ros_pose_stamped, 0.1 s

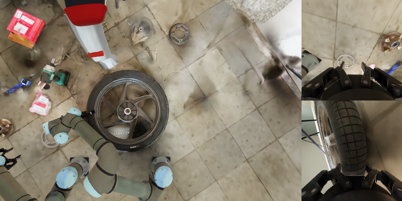R 414 203 41, 34 -74 -57, 0 61 -79, 88. L 149 651 178, 29 -28 -91, 69 72 0, 64. Camera 449 -196 1374, 3 -2 -100, 0 -100 2
right_pose: {position: {x: 0.4137, y: 0.2025, z: 0.0408}, orientation: {x: -0.075, y: 0.884, z: -0.434, w: 0.157}}
right_gripper: {position: 0.0876}
left_pose: {position: {x: 0.1489, y: 0.6513, z: 0.1784}, orientation: {x: 0.366, y: 0.907, z: -0.076, w: 0.192}}
left_gripper: {position: 0.0637}

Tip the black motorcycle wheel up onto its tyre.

right_pose: {position: {x: 0.4145, y: 0.2018, z: 0.0417}, orientation: {x: -0.076, y: 0.882, z: -0.437, w: 0.157}}
right_gripper: {position: 0.0826}
left_pose: {position: {x: 0.1488, y: 0.6513, z: 0.1783}, orientation: {x: 0.366, y: 0.907, z: -0.076, w: 0.192}}
left_gripper: {position: 0.0639}
